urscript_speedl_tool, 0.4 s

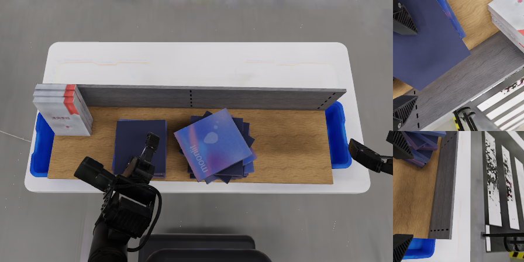R 371 620 184, -33 66 67, 94 23 23, 104. L -147 766 202, -2 66 75, 57 -61 55, 90. Camera 1002, 0 95 30, 100 0 0

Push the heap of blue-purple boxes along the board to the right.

speedl(in_tool([0.000, 0.000, 0.000, 0.00, 0.00, 0.00]), a=5) # right
rq_move(0) # right
speedl(in_tool([0.009, 0.013, -0.007, 0.02, -0.02, -0.08]), a=5) # left
rq_move(35) # left
